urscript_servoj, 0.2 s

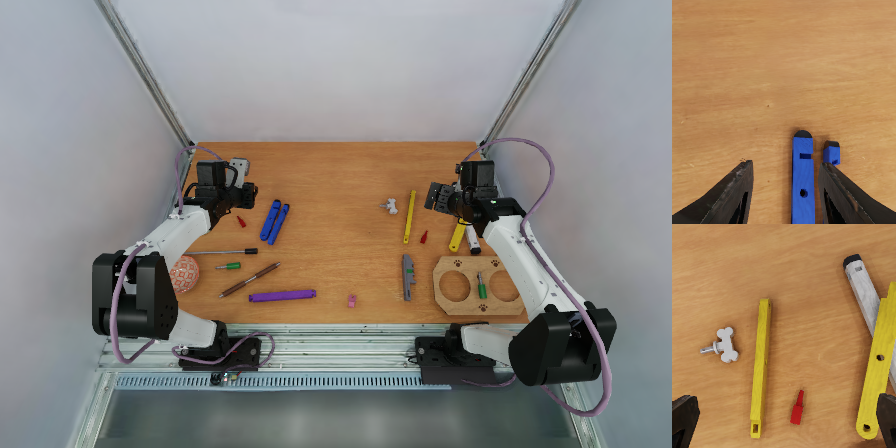R joints 5 72 60 -36 5 17, 355 -295 204, 66 -3 -75, -20 -97 -14, 92. L joints -3 87 55 -11 10 2, 422 256 158, 72 -21 -66, -20 -98 9, 37. Camera -107 4 858, 51 0 -86, 0 -100 0
servoj([0.0820, 1.2623, 1.0439, -0.6220, 0.0891, 0.2937]) # right
rq_move(0) # right
servoj([-0.0445, 1.5101, 0.9637, -0.1866, 0.1725, 0.0342]) # left
rq_move(153) # left

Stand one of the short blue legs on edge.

servoj([-0.1123, 1.6588, 1.1402, -0.4480, 0.0769, 0.0419]) # left
rq_move(155) # left
